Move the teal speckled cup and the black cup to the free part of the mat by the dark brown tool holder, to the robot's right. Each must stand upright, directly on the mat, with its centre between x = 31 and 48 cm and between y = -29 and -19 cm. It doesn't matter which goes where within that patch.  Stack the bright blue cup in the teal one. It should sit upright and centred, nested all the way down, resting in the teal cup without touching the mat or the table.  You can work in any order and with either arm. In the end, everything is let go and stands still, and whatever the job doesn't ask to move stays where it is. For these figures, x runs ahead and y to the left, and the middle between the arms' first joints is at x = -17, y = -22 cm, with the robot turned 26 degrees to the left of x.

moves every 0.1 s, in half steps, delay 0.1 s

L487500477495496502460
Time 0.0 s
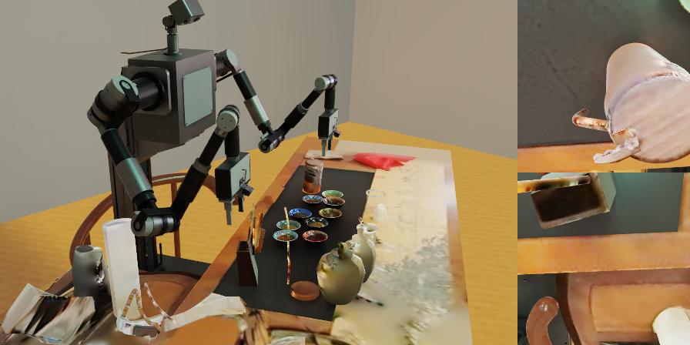C520 R485668610503600501466502406081e437668603 L573681799497600501463500407082e521672823

L477498454490494502460
L462498423482490504461
L450498403477486506476
L444498388475486505494
L441500382472486505500
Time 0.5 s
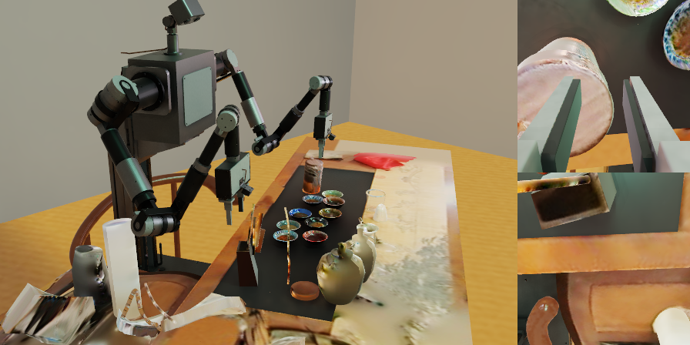C520 R485668610503600501466502406081e437668603 L563681779494599485473484405018e512675811

L439508381471486507500
L437514385473484508500e430522458
L443524383472484505500e429528485
L450534382471486503500
L445546387473488504500
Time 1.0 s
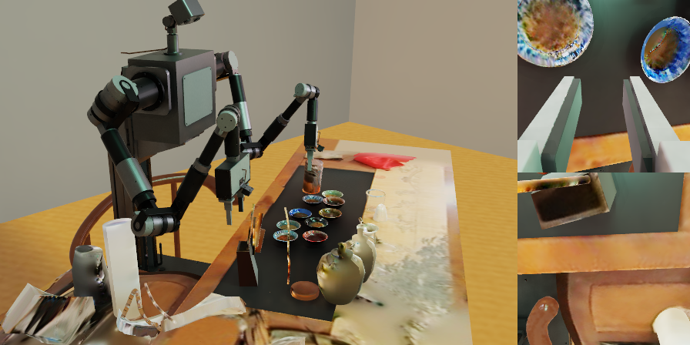C520 R485668610503600501466502406081e437668603 L549686748494591458488458410018e493681800

L441552394473488504500e411536522
L433556401473486504500e406540547
L426560413476488503500
L431558417476490503500
L439556419478490504500e421518546
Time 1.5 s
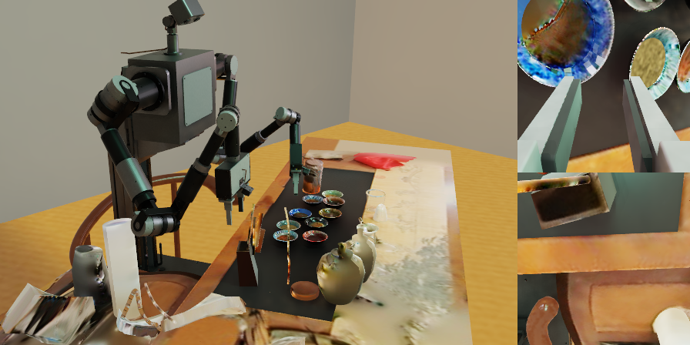C520 R485668610503600501466502406081e437668603 L534700722499577436499436423018e470688805

L461550441486494504500e472518556
L479548466
L495522484
L497502494e506504514
L499498497e509504514
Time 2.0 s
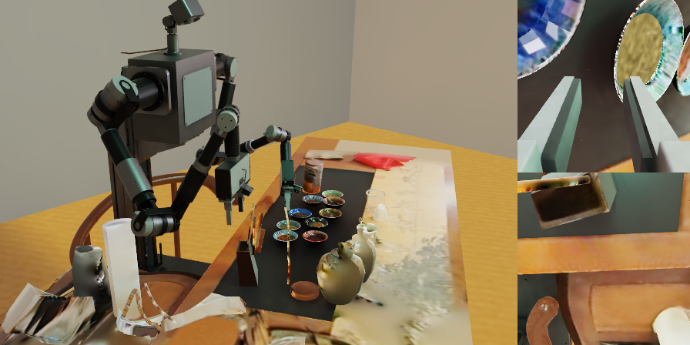C520 R485668610503600501466502406081e437668603 L528709713499574432502432426018e462690811

hold
L501496498
L502496496
L500496496
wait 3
L502506483498498499500
L504514468
L500520466e535504523
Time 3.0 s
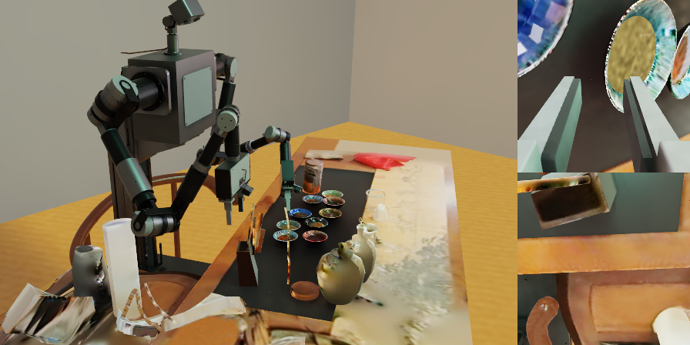C520 R485668610503600501466502406081e437668603 L529710710500573431502431427018e463691813

L501520469499498502500e546506536
L501522480
L501518482
L498510490500500500482e525502520
L499502497500500500482e524502522
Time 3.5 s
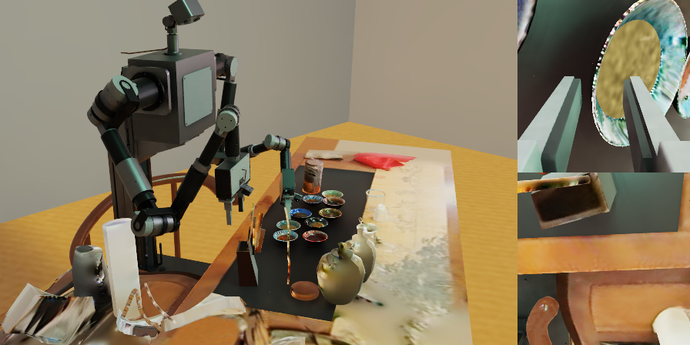C520 R485668610503600501466502406081e437668603 L529715703500572431504431428003e469691816

L503502504
hold
hold
L500478500
L500456500
L501442498e545496508
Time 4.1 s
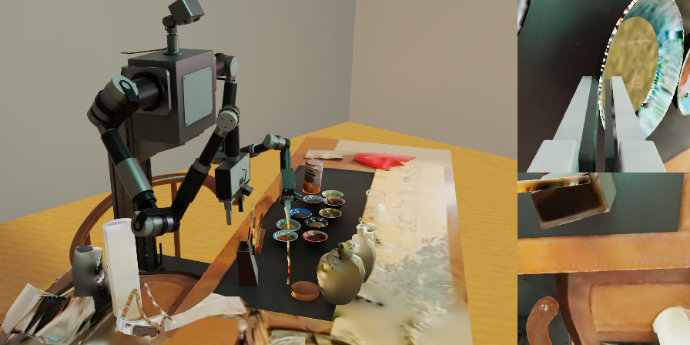C520 R485668610503600501466502406081e437668603 L529711704500573432504432427002e473691817

L501432498e558494511
L502460501
L501488498
hold
hold
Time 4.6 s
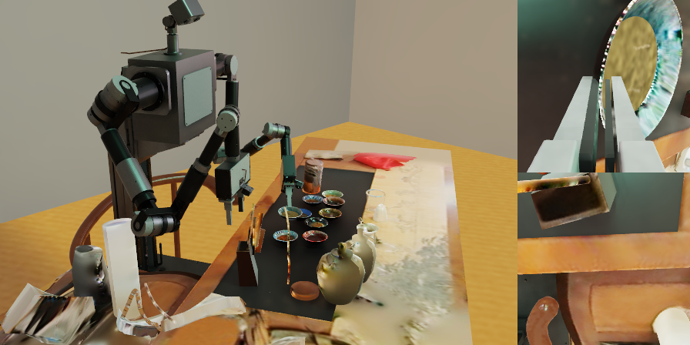C520 R485668610503600501466502406081e437668603 L530701704501572431503431428002e480690817

hold
L494500477498504499499
L490500451499506497498
L482500424501510498499e547484466
L478496402501514498499e564474457
L476496387500516496499
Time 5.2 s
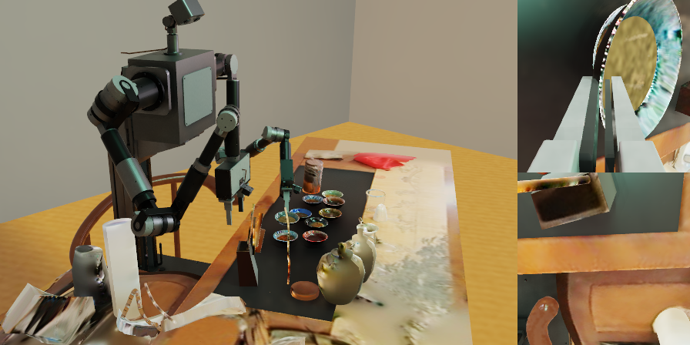C520 R485668610503600501466502406081e437668603 L526703689497573431497431427002e486686810

L477496381500514496499
L472494378499516497499e558454427
L472492378497516496499e567444429
L480508394501514494499
L480518403502514496499
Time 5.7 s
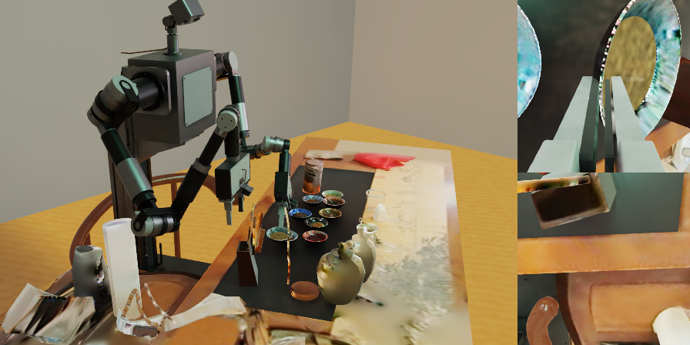C520 R485668610503600501466502406081e437668603 L519703658490572432485431429002e498677793

L487532443501508498499e527468467
L496542482e525490504
L504544502
L502532501
L500516500500500500517
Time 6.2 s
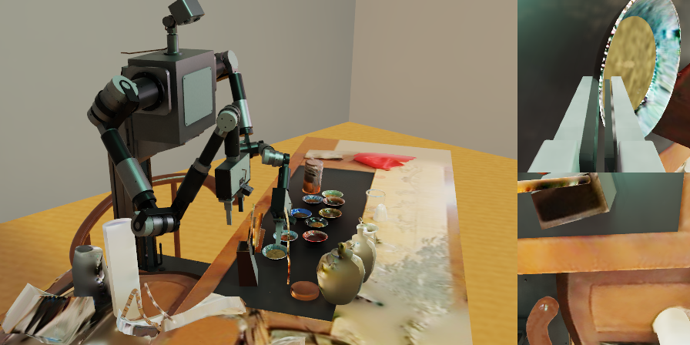C520 R485668610503600501466502406081e437668603 L517713651488573433482432429002e502672787

L499504502500500500517
L499500502500500500507
hold
hold
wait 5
L503484515
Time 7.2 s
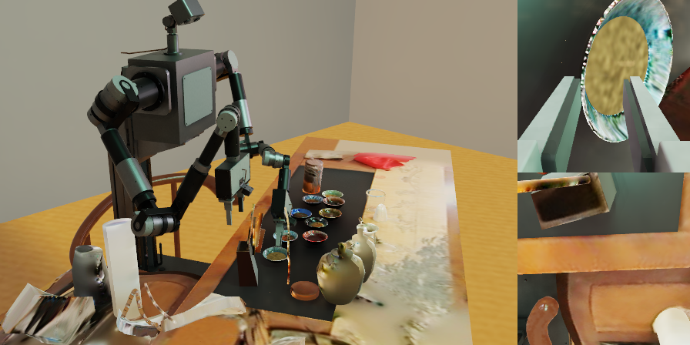C520 R485668610503600501466502406081e437668603 L517713651488573433482432429018e503672789

L506466531
L513450548
L517442561500502500500
L531464587499508502500e545508572
L544488608499512502500e550510593
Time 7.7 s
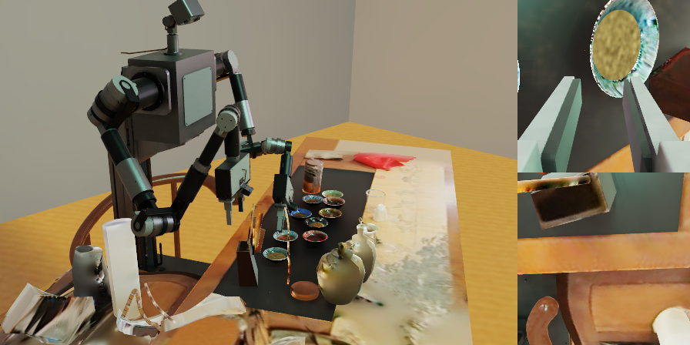C520 R485668610503600501466502406081e437668603 L519701665484572432481431431018e508674799

L557502619502512501500
L555504618502512501500
L555502618502512501500
L553502617502512501500
L555502618500512500500e516498584
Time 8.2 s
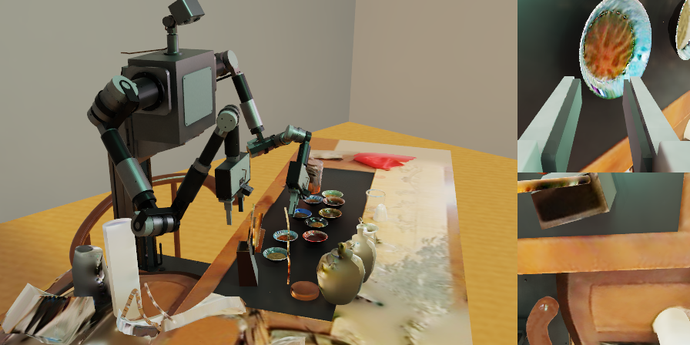C520 R485668610503600501466502406081e437668603 L533702696475573436473432432018e518675823

L555502618499514502500e512496579
L555502618501512503500
L555502618502512501500
L551504609502512501500
L547504602502510501500
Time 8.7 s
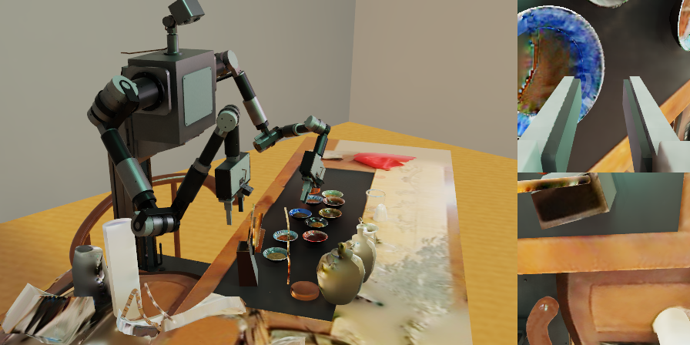C520 R485668610503600501466502406081e437668603 L545702726466572440465431437018e522672842

L529520563502506501500e497498530
L513536527500504500500e487510507
L502520505
L499506502
hold
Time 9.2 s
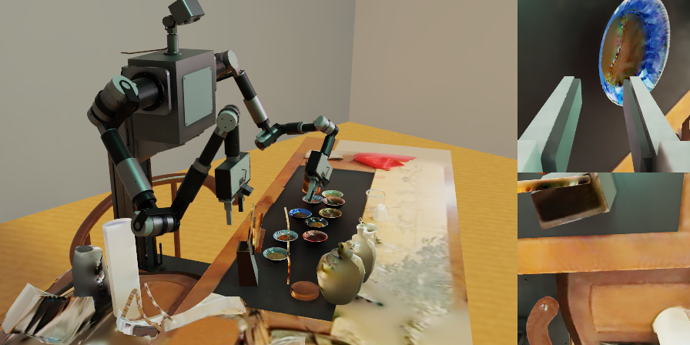C520 R485668610503600501466502406081e437668603 L549707735463573442462431438018e522671847

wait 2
L494514490
L489528478502498501500
L484532475
L484530475
L486526479
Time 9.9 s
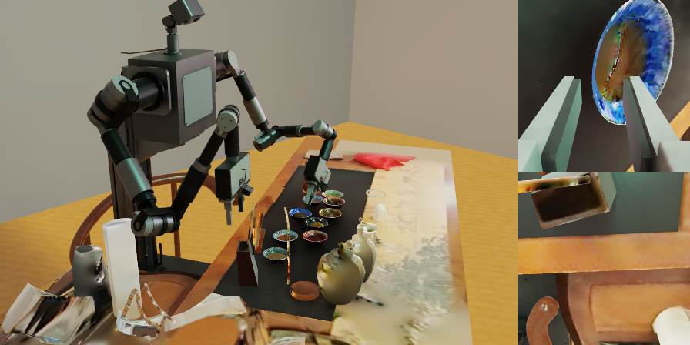C520 R485668610503600501466502406081e437668603 L547712730464573442463431437018e521673845

L489522483
L493512492500502500482
L496502498500502500482
hold
hold
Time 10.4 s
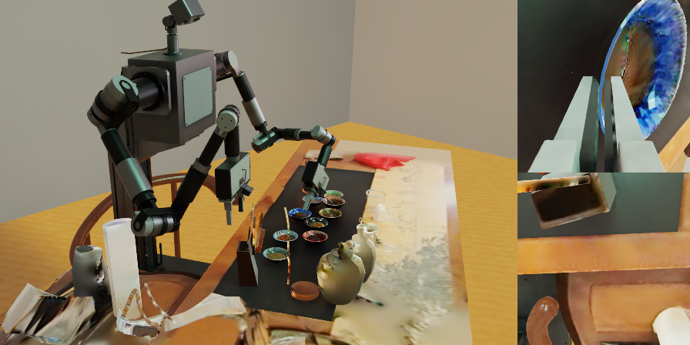C520 R485668610503600501466502406081e437668603 L546715728463573442463431438002e520673843

hold
L500480500
L500458500
L500444500
L503434499
L503460499e505498491
L503488499e495504493
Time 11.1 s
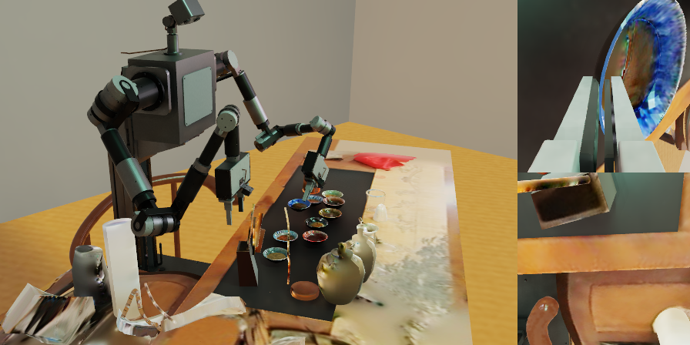C520 R485668610503600501466502406081e437668603 L546703729463573442463432438002e522672842

hold
hold
hold
L492500477500496500499
L485500456
L473500429500494500499
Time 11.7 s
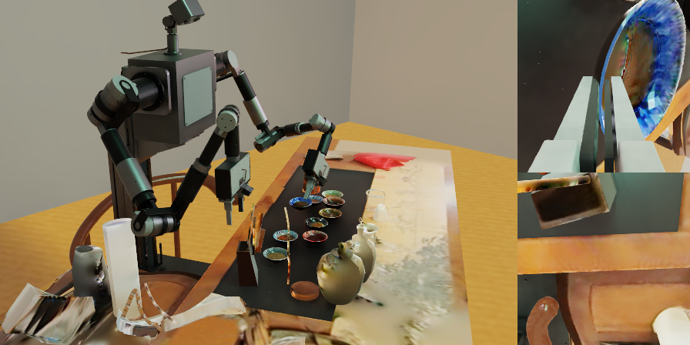C520 R485668610503600501466502406081e437668603 L544703724464573442464431437002e521673837

L466498407500492500499
L457496393499492502499
L457496386499490502499
L456496383500490500499e468508403
L454496382500490500499e466504402
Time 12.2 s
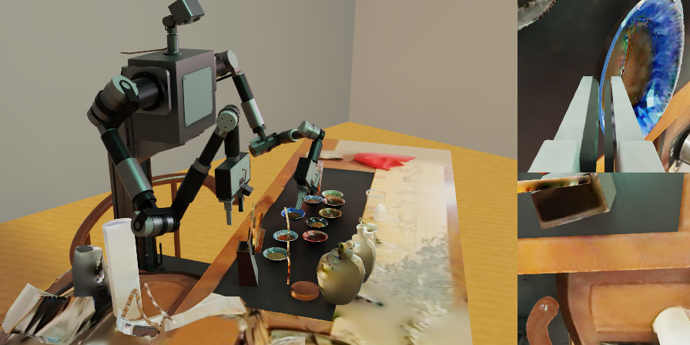C520 R485668610503600501466502406081e437668603 L535703697470573439470432433002e517674819

L452494381499490502499
L453496384500492500499
L456494383498492499499
L456494383497490501499
L457496393500490500499e499466429
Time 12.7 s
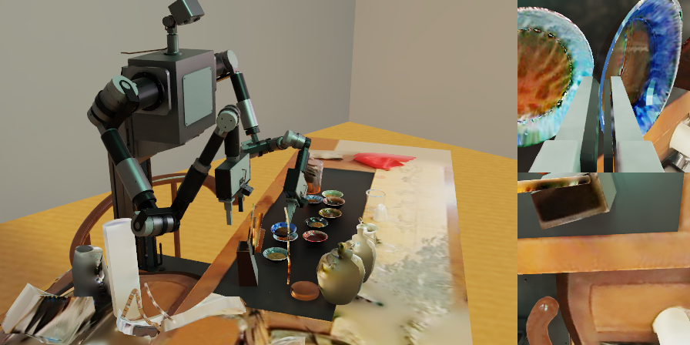C520 R485668610503600501466502406081e437668603 L524703666476572435478431431002e510672797

L460496401500492500499e507458436
L476512435
L482526461500498500499
L492518485
L496502495e509494500
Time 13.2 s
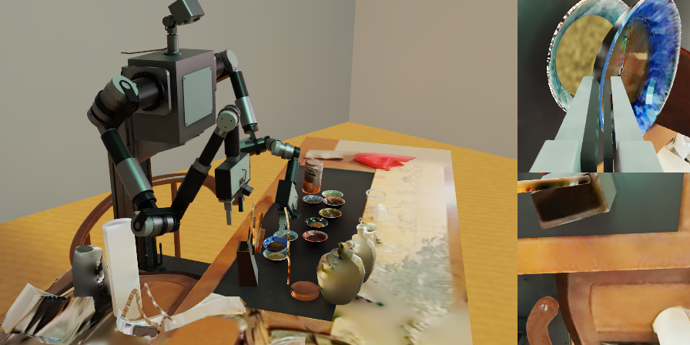C520 R485668610503600501466502406081e437668603 L518706651479573435481432429001e509667785

Le512494502
hold
hold
hold
L502514501
L504528502501500503499
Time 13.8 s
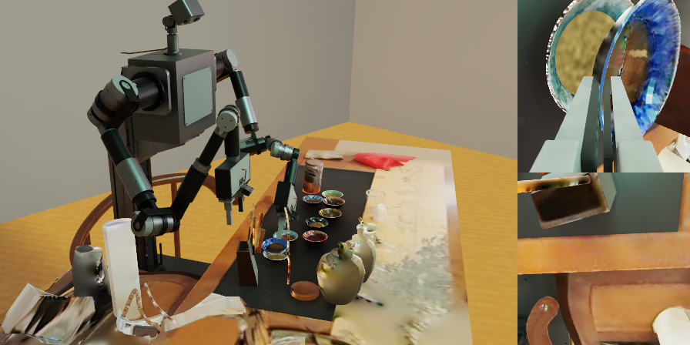C520 R485668610503600501466502406081e437668603 L518706650479572434481431430001e510666786

L504526502
L504522502
L500518500e511496506
L497518501e512496507
L498512504500500500514
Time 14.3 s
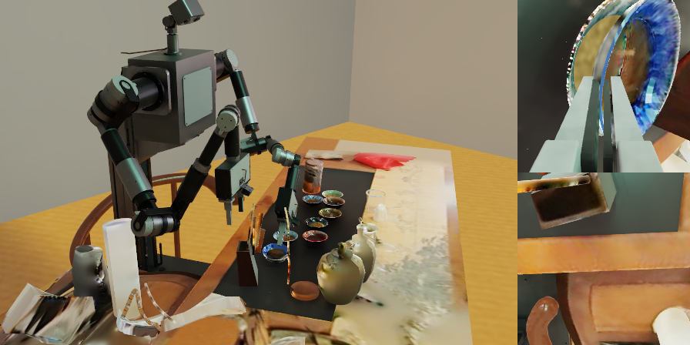C520 R485668610503600501466502406081e437668603 L518712651478572434482431430001e510666786

L502504501500500500508
hold
hold
hold
hold
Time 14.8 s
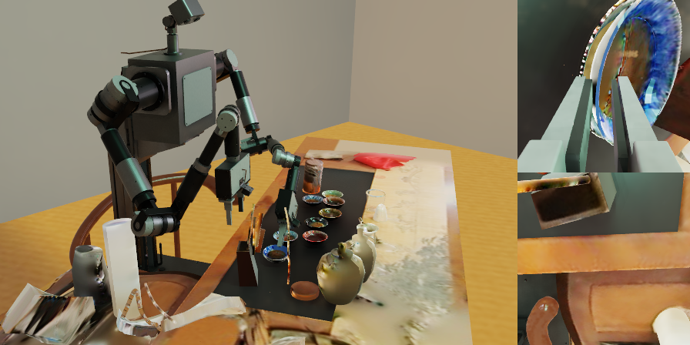C520 R485668610503600501466502406081e437668603 L518713651478572435482431430008e511666787

hold
L502490508
L505480516
L507480517500500500508
L505482516500500500508
L502504508499500497518
L498524499500500496516
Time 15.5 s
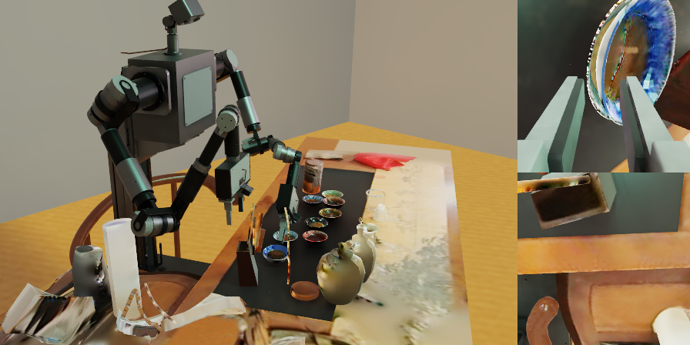C520 R485668610503600501466502406081e437668603 L520709654478572434481431430027e512667789

L493528492
L494524486
L495518484
L493514487
L497508494
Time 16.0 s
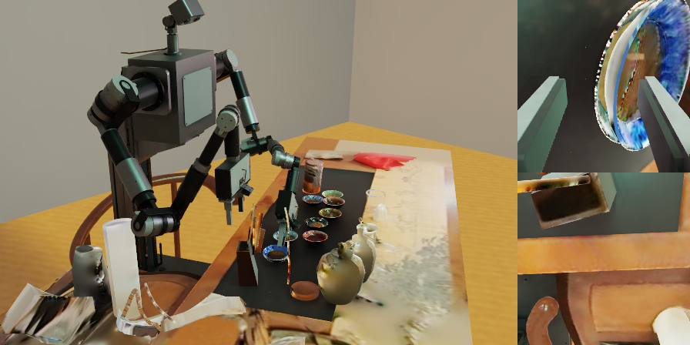C520 R485668610503600501466502406081e437668603 L519715651479573435481431430031e511667788

hold
hold
hold
hold
L500498500500500500478
L500500500500500500478
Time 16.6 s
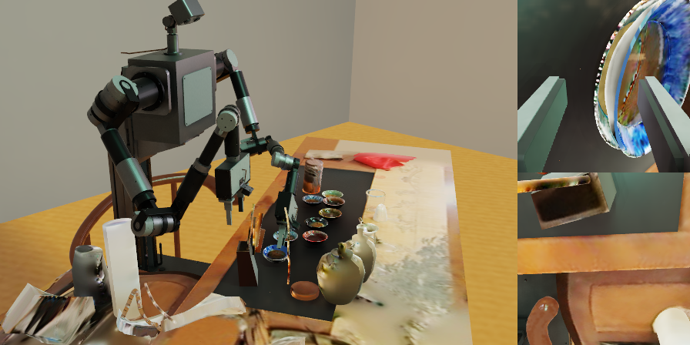C520 R485668610503600501466502406081e437668603 L519715651479573435481431430014e511667787

L500500500500500500495
hold
hold
hold
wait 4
L500500500500500500522
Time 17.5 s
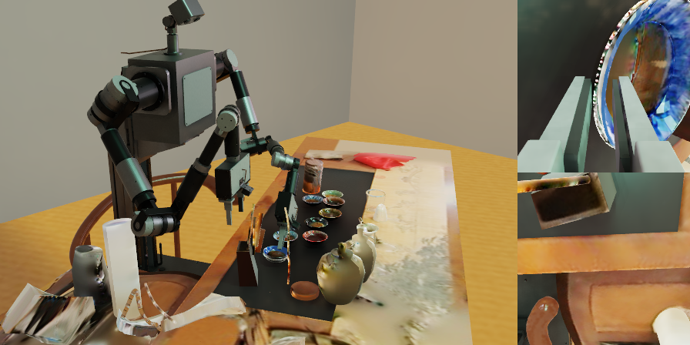C520 R485668610503600501466502406081e437668603 L519715651479573435481431430009e511667787

L500500500500500500522
L500500500500500500506
hold
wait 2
L504482514
L508466527
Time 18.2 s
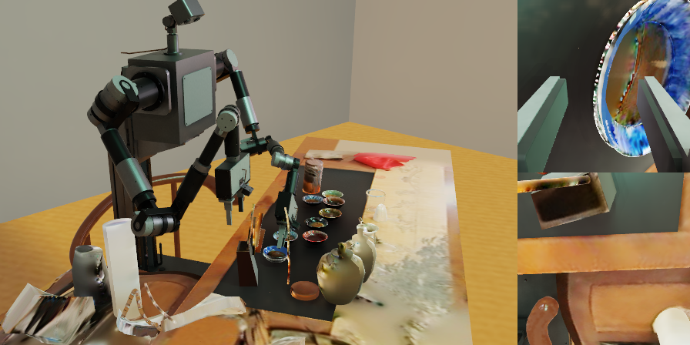C520 R485668610503600501466502406081e437668603 L518715652479573435481432429030e512667789

L513450539
L517438545
L533450570498492499487
L548468596498482499487
L556494612500478500500
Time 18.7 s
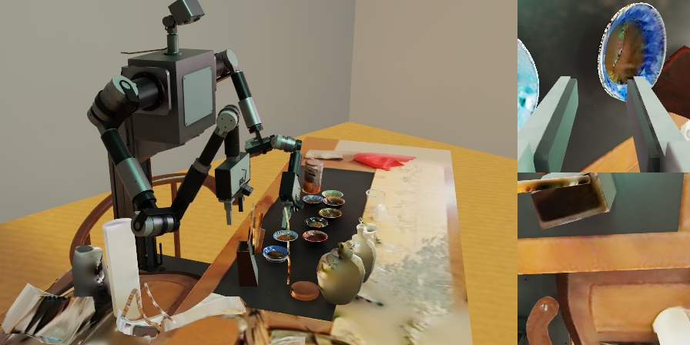C520 R485668610503600501466502406081e437668603 L525701668483572433484431429018e514671802

L557504614500478500500e474546591
L557504614500478500500e465544586
L556504612499476502500
L558504613500476500500
L557506614502476501500
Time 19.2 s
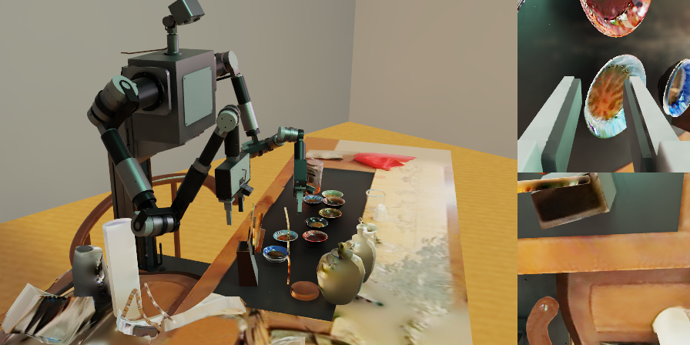C520 R485668610503600501466502406081e437668603 L541701698498572431500431428018e509680825

L552506605502478501500
L550506597500480500500e468514569
L534522559500486500500e468514539
L522536523500492500500
L508524506
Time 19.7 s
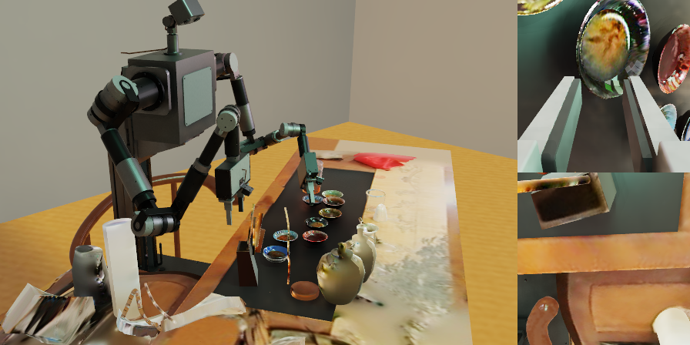C520 R485668610503600501466502406081e437668603 L552705716508572431511431429018e504683840

L501508503
hold
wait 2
L503516490
L504532480
L503538474
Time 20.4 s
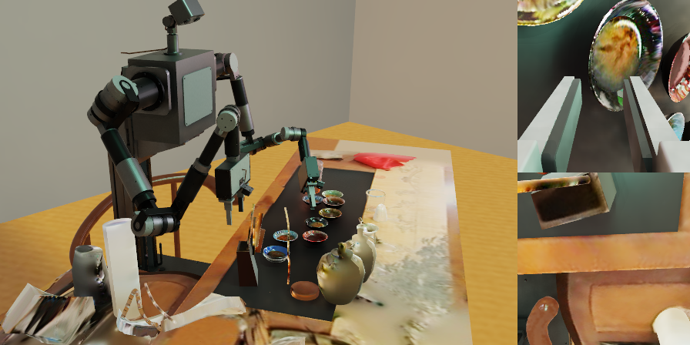C520 R485668610503600501466502406081e437668603 L553709715509572431511431429018e503684839

L503538472
L503530477
L501522480
L501510489500498500482
L499502497500498500482
